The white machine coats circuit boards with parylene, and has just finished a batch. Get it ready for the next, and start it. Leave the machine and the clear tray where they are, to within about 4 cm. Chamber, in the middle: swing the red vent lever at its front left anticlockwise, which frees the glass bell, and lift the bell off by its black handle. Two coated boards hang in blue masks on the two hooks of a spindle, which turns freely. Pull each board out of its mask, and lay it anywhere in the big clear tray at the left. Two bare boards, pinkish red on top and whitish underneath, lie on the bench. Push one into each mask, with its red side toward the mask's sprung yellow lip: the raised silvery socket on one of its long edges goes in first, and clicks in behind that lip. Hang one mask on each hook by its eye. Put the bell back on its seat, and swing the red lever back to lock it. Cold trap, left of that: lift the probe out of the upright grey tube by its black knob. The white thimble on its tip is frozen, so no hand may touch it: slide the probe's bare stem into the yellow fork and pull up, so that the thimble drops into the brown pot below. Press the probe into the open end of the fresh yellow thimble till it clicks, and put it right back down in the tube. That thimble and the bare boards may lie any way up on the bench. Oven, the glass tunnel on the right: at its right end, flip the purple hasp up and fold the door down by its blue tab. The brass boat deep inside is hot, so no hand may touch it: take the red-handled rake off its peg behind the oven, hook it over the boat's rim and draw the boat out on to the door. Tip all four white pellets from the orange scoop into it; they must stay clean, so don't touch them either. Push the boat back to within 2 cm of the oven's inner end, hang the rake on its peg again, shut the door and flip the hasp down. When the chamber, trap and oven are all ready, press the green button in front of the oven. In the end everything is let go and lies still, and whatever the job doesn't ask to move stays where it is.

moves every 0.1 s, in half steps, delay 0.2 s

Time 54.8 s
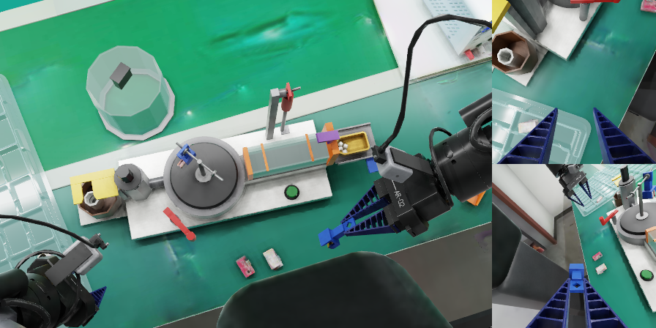C577 R531727281419545462486549586019e621683255 L435757263532590531570500428050e391663190

L632540513506512487500
L632536520506510487500
Re490518491 L632532520508510488500
Re488522490 L635522518508510488500
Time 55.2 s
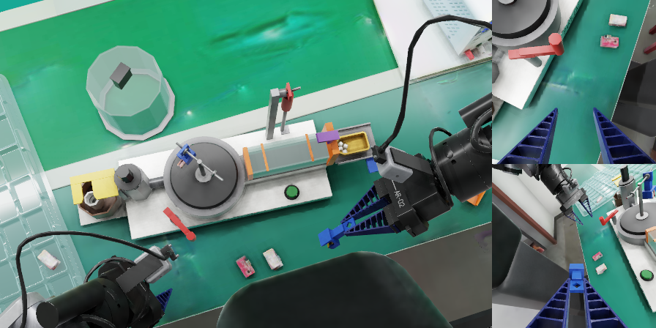C577 R531727281419544462486549586019e620686253 L462763264542585533563499422050e398683191

L635514518505510489500
L626504520505510489500
L616498519507510490500e574562525
L580498512504506493500e557542513
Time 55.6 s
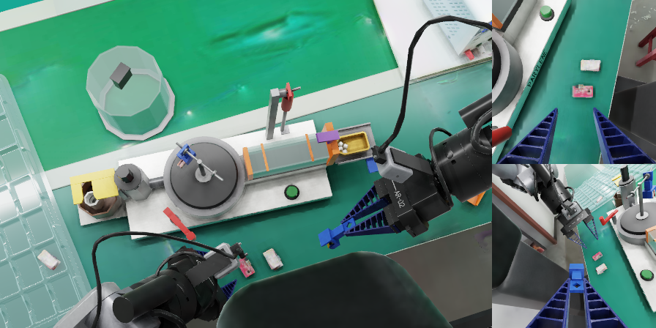C577 R531727281419544462486549586019e618689252 L490767268551579534556500417050e412702197

Re490518493 L551500505501504496500
Re490518493 L520502504
L506500500
L500502500
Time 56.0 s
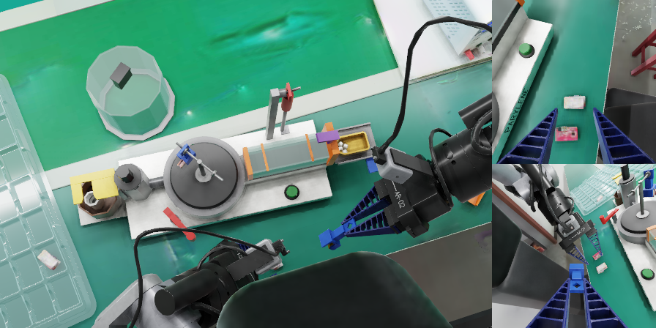C577 R531727280419544461486549586019e617690252 L505766270556576534552500415050e422710201

hold
L499514502
L497526503500502500500
L497536503500504500500
L497540503
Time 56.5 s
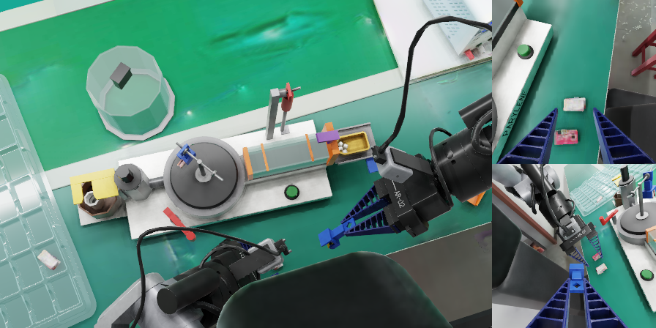C577 R531727281419544462486549586019e617691252 L505768271556575534552500414050e422711201

L498536499
L501528498
L501516498500500500460
L501506496500500500460
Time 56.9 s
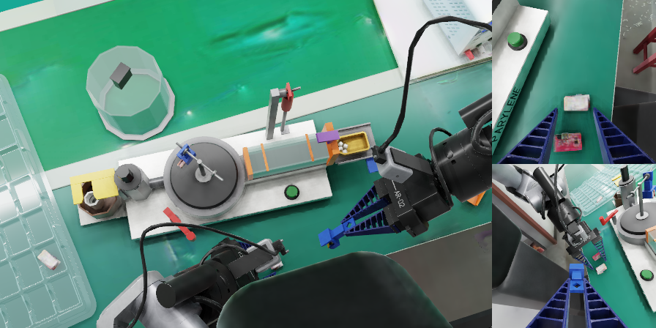C577 R531727281419544462486549586019e617691252 L505775272556576533550501414050e423711202

L502500499501500498465
L502500499500500500469
L501502498498500499469
L501500498498500499469
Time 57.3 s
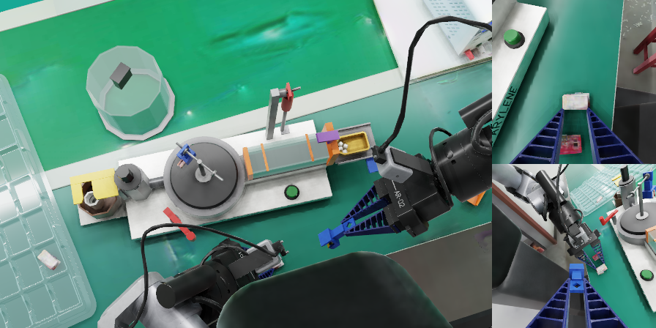C577 R531727281419544462486549586019e617691252 L505776271557575533550501413032e423711201

L500478500
L500456500
L501424504500500494490
L501404502498502487490
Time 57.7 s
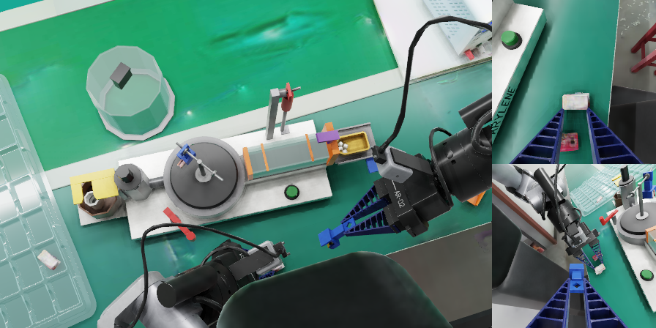C577 R531727281419544462486549586019e617691252 L505774270557576532549500413032e422710202

L510418501487508469490
L508452502487506469490
L498470508485506468490e477482514
L506470500485508468490e489490509
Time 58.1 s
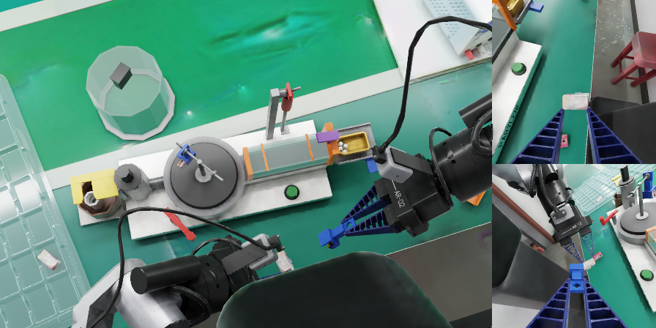C577 R531727281419544462486549586019e617691252 L508757269570567524544486411032e416706206

L500470508483508466490
L506472502484510470490
L504464507478512462490
L528446511480514463490
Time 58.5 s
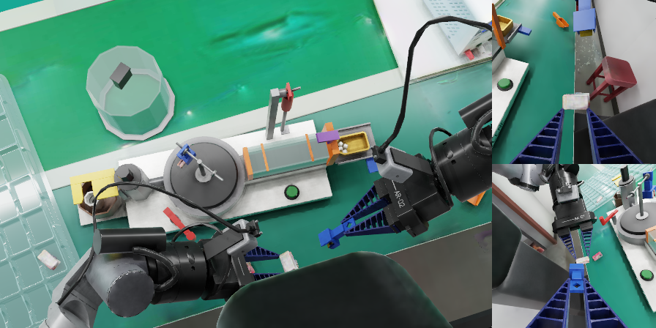C577 R531727281419544462486549586019e617691252 L510750268586549511530466411032e414704209

L532456531486506479490
L537462524493504489490
L528476523e523512520
L515488511e517510507
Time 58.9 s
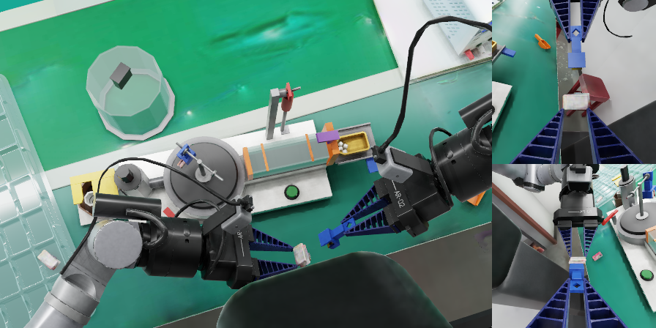C577 R531727281419544462486549586019e617691252 L515740271595530498514451414032e418706217

L505494506
hold
hold
L503498505497496497490
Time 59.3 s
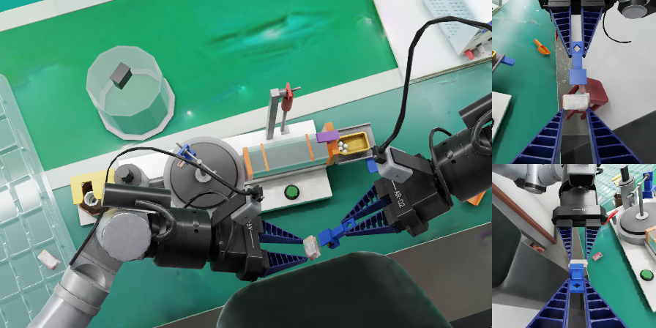C577 R531727281419544462486549586019e617691252 L518738273596529498513451414032e421708219

L508494509498494493490
L514490510498494493490
L514488510
L514486510
L516486509
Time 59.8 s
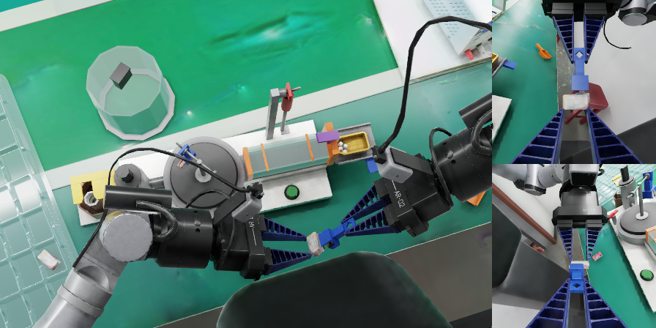C577 R531727281419544462486549586019e617691252 L520737275596526500514449415032e422709219

L517488507
L516486509
L509490505
L503496503e509506499
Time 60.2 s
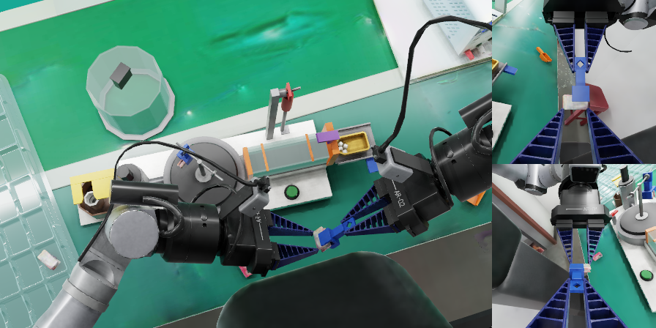C577 R531727281419544462486549586019e617691252 L522735276596526501515449415032e423709221

Le509506497
L502496501
L502496501
L501496502
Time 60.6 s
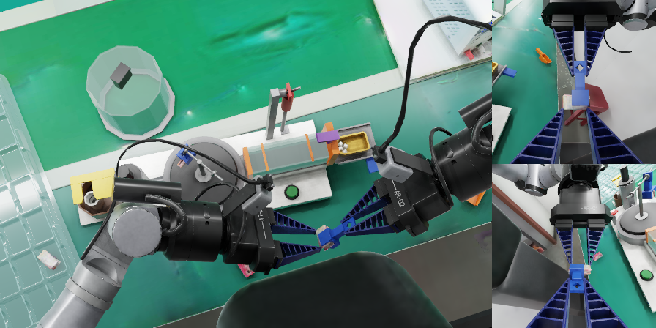C577 R531727281419544462486549586019e617691252 L523734277596526500514449415032e424709221

hold
hold
hold
hold
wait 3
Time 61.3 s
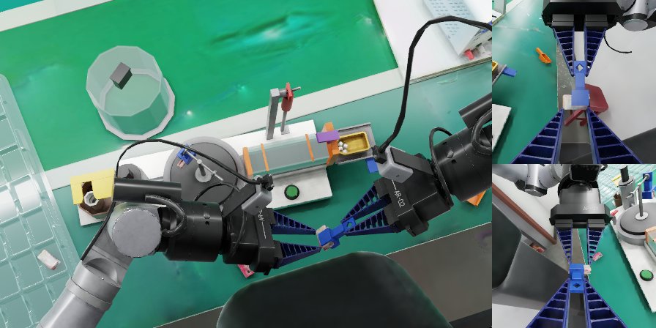C577 R531727281419544462486549586019e617691252 L523734277596527500514449415032e424709221

L502498501500500500519
L502498501500500500519
L502498501500500500515
L499504498
L497504497
